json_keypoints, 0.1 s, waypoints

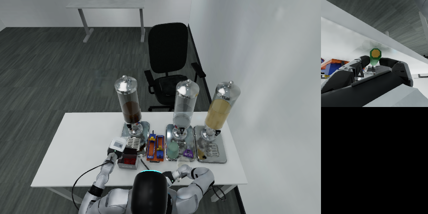R 193 2 20, 50 51 -70, -70 71 1, 18, tips 11 115 167, 7 154 175, -1 112 104, -22 117 102, -41 127 102. L 310 214 166, 16 -7 -98, 97 -18 17, 63, tips 13 97 166, 19 180 178, 17 112 102, 38 117 97, 57 126 94. Camera -128 -36 1108, 65 2 -76, 4 -100 0
{"right": {"points": [132.9, -58.5, 103.8, 206.5, -11.4, 19.4, 179.8, 15.7, 19.8], "thumb": [11.5, 115.4, 167.2], "index": [7.3, 154.1, 174.5], "middle": [-1.2, 111.7, 104.2], "ring": [-21.9, 117.5, 102.0], "little": [-41.0, 127.2, 101.9]}, "left": {"points": [290.6, 221.9, 284.4, 350.4, 206.0, 173.5, 270.2, 221.3, 159.1], "thumb": [13.4, 96.6, 166.4], "index": [19.0, 180.4, 178.4], "middle": [17.0, 111.8, 101.8], "ring": [37.8, 116.8, 96.6], "little": [57.1, 125.7, 93.5]}}

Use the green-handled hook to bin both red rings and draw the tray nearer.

{"right": {"points": [135.7, -59.2, 102.0, 203.6, -8.1, 16.7, 189.7, 6.2, 16.5], "thumb": [11.4, 114.8, 167.5], "index": [7.3, 153.7, 174.3]}, "left": {"points": [292.7, 223.8, 295.6, 359.8, 209.9, 187.4, 273.7, 226.3, 169.0], "thumb": [13.4, 97.6, 166.3], "index": [19.0, 180.2, 178.4], "little": [57.0, 125.7, 93.4]}}
